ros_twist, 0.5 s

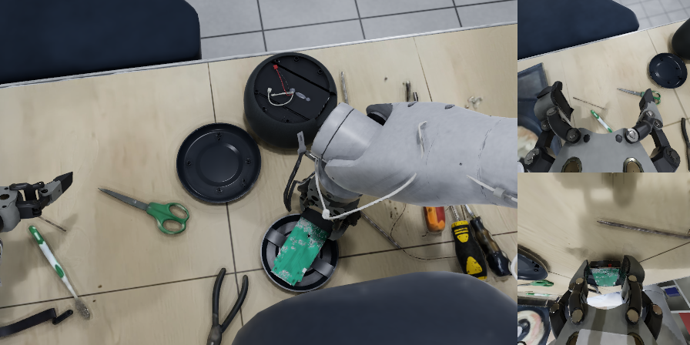R 358 -85 24, -11 10 -99, -67 -74 0, 56. L 455 346 165, 76 -22 -61, -26 -96 2, 121. Camera 176 47 856, 31 -4 -95, -14 -99 0

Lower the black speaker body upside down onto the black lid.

right_twist: {linear: {x: 0.010, y: -0.003, z: 0.048}, angular: {x: 0.00, y: -0.02, z: 0.03}}
right_gripper: {position: 0.121}
left_twist: {linear: {x: 0.027, y: -0.068, z: -0.028}, angular: {x: 0.12, y: -0.04, z: -0.04}}
left_gripper: {position: 0.121}
